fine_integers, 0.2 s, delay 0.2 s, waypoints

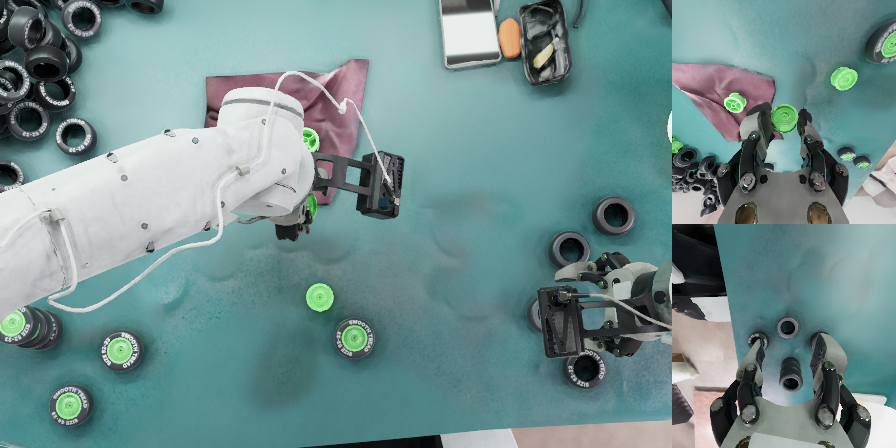R 238 -256 111, 0 40 -92, 100 0 0, 66. L 388 42 82, -3 -13 -99, -98 20 0, 34. Camera 225 17 960, 16 -1 -99, -9 -100 0
23770,-25571,11083,-19962,-19893,-4155,6605,38791,4237,8250,19271,-23484,1250,3363

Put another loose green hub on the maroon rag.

23774,-25588,11082,-19877,-19999,-4173,6552,44985,6307,8392,22431,-18421,3871,1824
